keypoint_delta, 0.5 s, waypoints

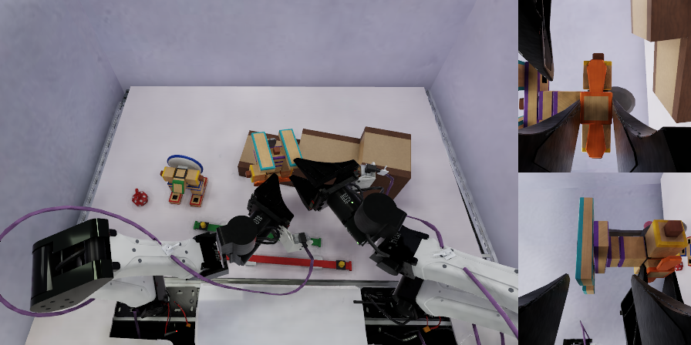R 76 571 340, -51 -2 86, -8 100 -3, 64. L 24 639 344, 61 9 79, -13 99 -1, 31. Camera 836, -2 86 51, 100 2 0

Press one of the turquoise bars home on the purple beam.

R493494512505488498496496500 L500500500504470500496531500
